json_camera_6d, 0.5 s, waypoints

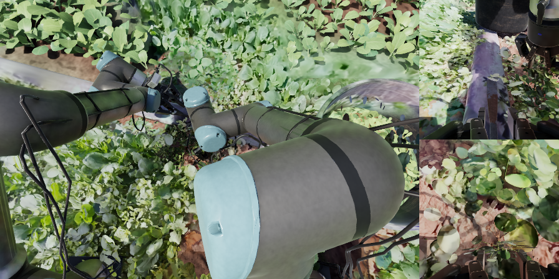R 21 69 887, 19 62 76, -86 48 -18, 44. L -112 -121 903, 76 46 47, -31 88 -36, 33. Camera 1135, -2 -37 -93
{"right": {"position": [0.021, 0.069, 0.887], "rotation": [0.475, 0.618, -0.627, -0.858, 0.482, -0.176], "gripper": 0.044}, "left": {"position": [-0.112, -0.121, 0.903], "rotation": [0.576, -0.126, -0.808, -0.312, 0.879, -0.360], "gripper": 0.033}}

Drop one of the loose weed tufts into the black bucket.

{"right": {"position": [0.021, 0.069, 0.887], "rotation": [0.475, 0.618, -0.626, -0.859, 0.481, -0.176], "gripper": 0.040}, "left": {"position": [-0.113, -0.122, 0.901], "rotation": [0.576, -0.124, -0.808, -0.312, 0.880, -0.357], "gripper": 0.033}}
